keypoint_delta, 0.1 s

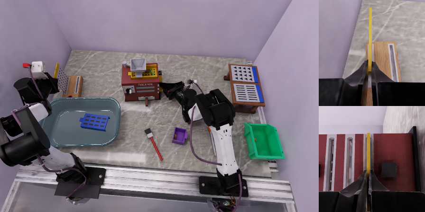R 19 775 574, -56 0 83, -1 100 0, 4. L -498 697 541, -7 22 97, 100 -1 8, 4. Camera 849, 1 87 50, 100 -1 0

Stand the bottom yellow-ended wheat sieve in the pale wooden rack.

R540499503500506501500497501 L501513511494513496503513496
